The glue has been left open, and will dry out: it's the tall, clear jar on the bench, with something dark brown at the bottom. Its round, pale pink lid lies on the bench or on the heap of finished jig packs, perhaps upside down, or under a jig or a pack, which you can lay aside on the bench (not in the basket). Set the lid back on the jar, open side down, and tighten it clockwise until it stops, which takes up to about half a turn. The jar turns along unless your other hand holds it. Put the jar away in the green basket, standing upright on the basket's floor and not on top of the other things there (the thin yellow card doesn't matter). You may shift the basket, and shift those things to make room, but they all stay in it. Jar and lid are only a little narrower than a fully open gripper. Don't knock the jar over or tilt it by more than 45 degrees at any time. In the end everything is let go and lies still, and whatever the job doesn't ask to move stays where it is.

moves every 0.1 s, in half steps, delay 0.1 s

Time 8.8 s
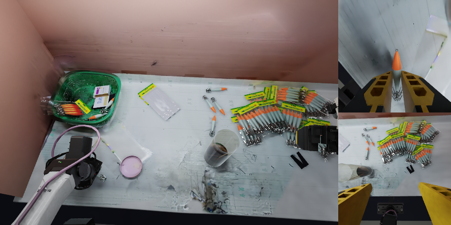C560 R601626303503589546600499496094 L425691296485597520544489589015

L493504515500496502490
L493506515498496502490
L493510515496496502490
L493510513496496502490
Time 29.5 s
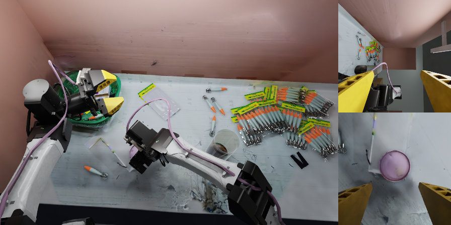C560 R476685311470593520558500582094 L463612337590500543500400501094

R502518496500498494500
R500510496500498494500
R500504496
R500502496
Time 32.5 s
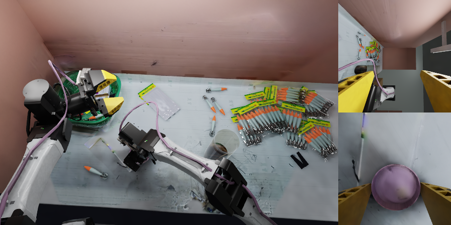C560 R469698316472594520556498583094 L463612337590500543500400501094

R500500502500502502477
R500502502500502502486
R500502502500500502486
R500502502500500502486
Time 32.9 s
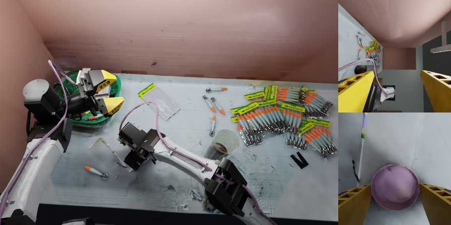C560 R468698316472594521556498583086 L463612337590500543500400501094

hold
hold
hold
hold
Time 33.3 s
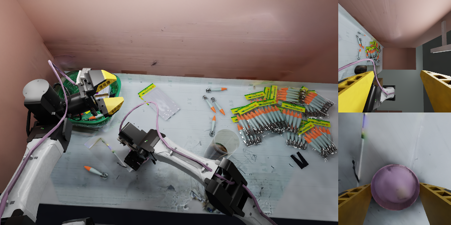C560 R468698316472594521556498583086 L463612337590500543500400501094

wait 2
R512474493
R523448486502502504490
R523448486
R520420501503504516490
R509394517508508530490
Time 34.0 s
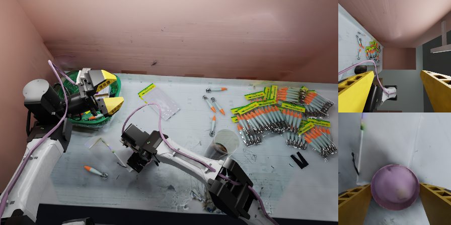C560 R472697313473594520556499583086 L463612337590500543500400501094

R505396522508508530490
R493388541511510541490
R482390553514510551490
R488396555514510557490
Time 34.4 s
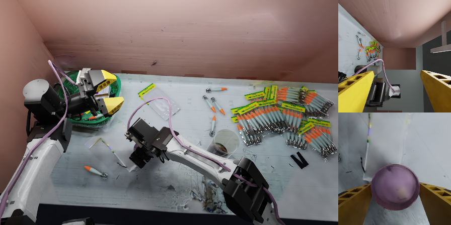C560 R474687316464590524560503580086 L463612337590500543500400501094

R488390559516510561490
R488374559520510565490
R486358559523508567490
R492350553525504566490
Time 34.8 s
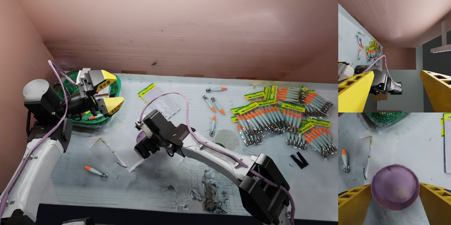C560 R477681324448580531564513576086 L463612337590500543500400501094

R497346548527502566490
R496372534524500553490
R502372528523500551490
R508368524526498552490
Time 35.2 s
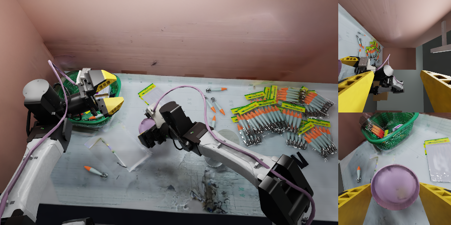C560 R480669331433563539564522574086 L463612337590500543500400501094

R509380515523498545490
R519368515527496546490
R525358514531496550490
R524372506529496544490
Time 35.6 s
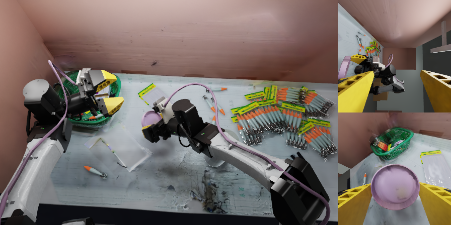C560 R484660333424548544560527575086 L463612337590500543500400501094

R530366502531496544490
R534362498533494546490
R534372492533492542490
R541368487535492542490 L520500493500506500500
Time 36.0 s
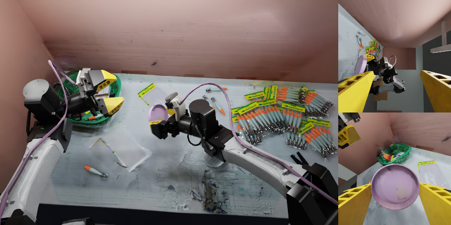C560 R490650334418532548556530577086 L463612337590500543500400501094

R545366479537492542490 L541500485500512500500
R544372473537492540490 L549500483500516500500
R548370467539492539490 L564500474500520500500
R551372460543490537490 L572500467500524500500
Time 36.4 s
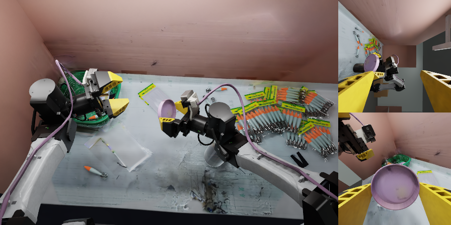C560 R498641332414514550551529581086 L469612336593500538500400501094

R555380456540490535490 L574500465500524500500
R557384450542490533490 L575500459500526500500
R558386442544490531490 L573500457500524500500
R560392436544490529490 L571500455500526500500
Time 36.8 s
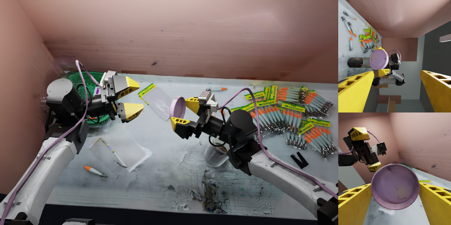C560 R506631328413496549546524585086 L481612330597500525500400501094

R561396428546490527490 L571500453500526500500
R561402424546490525490 L569500449500526500500
R559410420546490523490 L567500449500526500500
R549422426541490519490 L566500445500526500500
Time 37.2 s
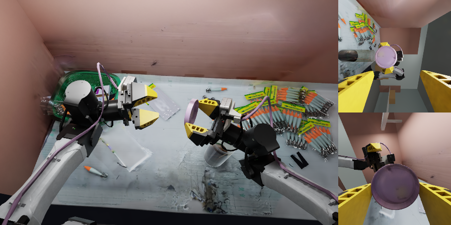C560 R514624321413481545542516589086 L491612323599500512500400501094

R542432433537490518490 L564500442500526500500
R534442442531492514490 L562500444500524500500
R523454456523494510490 L554500444500524500500
R514460469519496507490 L547500451500520500500
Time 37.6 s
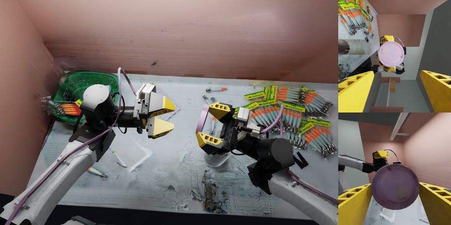C560 R521618312413469538538505592086 L503612312600500496500400501094

R509466479514498505490 L539500457500518500500
R507472485510498505490 L532500464500514500500
R507476487508498503490 L524500472500512500500
R507476489506500504490 L520500477500510500500
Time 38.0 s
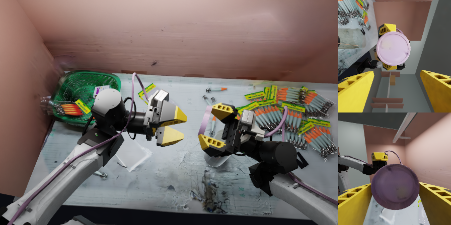C560 R522616310413466535537502593086 L509612305599500487500400501094

R505480492 L517500481500508500500
R504486494 L517500481500508500500
R502494500 L515500483500508500500
L515500483500508500500
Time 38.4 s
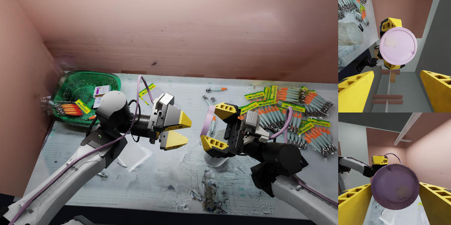C560 R523613309413463534536500593086 L512612302599500483500400501094

L513500483500508500500
L511500487500506500500
L509500491
L506500496
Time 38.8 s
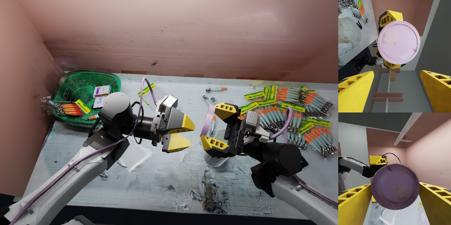C560 R523613309413463534536500593086 L514612300598500480500400501094

L504500498
L504500498
L504500498
L504500500
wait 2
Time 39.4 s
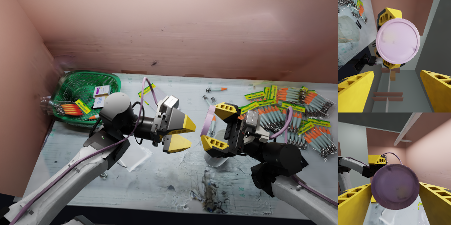C560 R523613309413463534536500593086 L514612299598500479500400501094

L502504502
L502506502
L502504502
L502504502
hold
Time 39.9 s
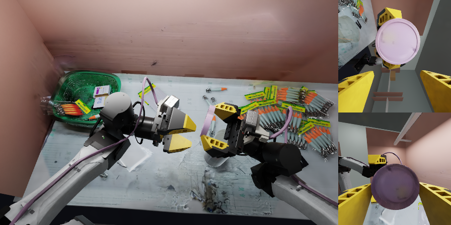C560 R523613309413464534536500593086 L514612299598500479500400501094

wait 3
R487500491500496500490 L500500496
R477500482500490500490 L502500494
R468500472500488500490 L502500496
R462500465500484500490
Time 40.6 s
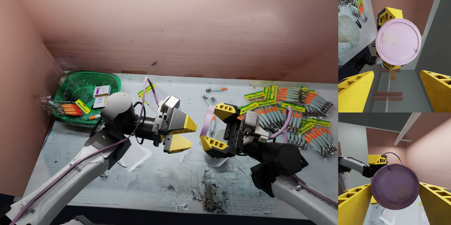C560 R522613308413464533535500594086 L515612299598500479500400501094

R472500474500488500490
R476500476500490500490
R478500477500490500490
R474500474500490500490
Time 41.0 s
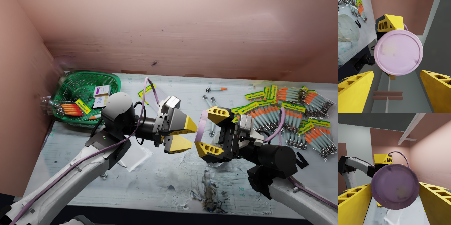C560 R518613304411464528530500595086 L515612299598500478500400501094

R481500479502492500490
R483500483502492500490
R485500483502494500490
R483500481502492500490
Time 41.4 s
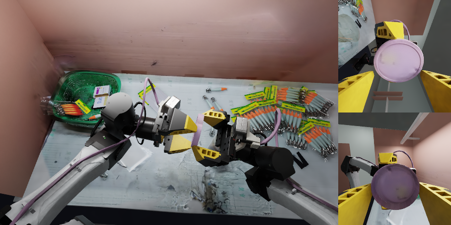C560 R516613302410464525527501596086 L515612299598500478500400501094

R481500479502492500490
R483500481502492500490
R487500485502494500490
R491500489
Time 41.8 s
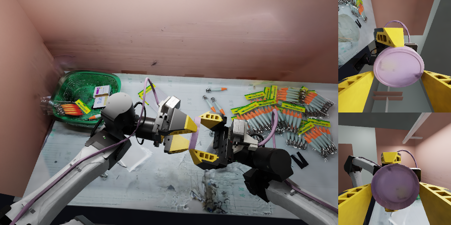C560 R514613300410464523524501597086 L515612299598500478500400501094

R493500490
R493500490
R493500492
R493500492
R493500492
R496500496
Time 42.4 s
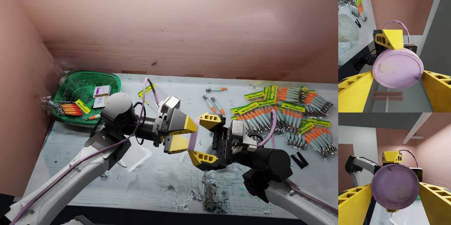C560 R513613299409464522523501597086 L515612299598500478500400501094

hold
hold
hold
R502496498
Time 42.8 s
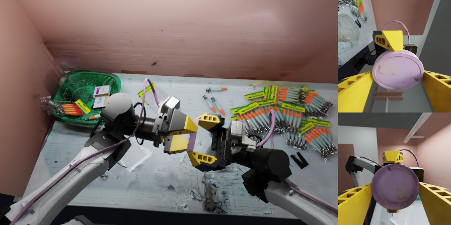C560 R513613299409464521523501597086 L515612299598500479500400501094

R502496498
R502496498 L500500504
R502496498 L503500508
L503498508500500500477
L502498506500502500477
L502500506500502500485
L502500506500502500486
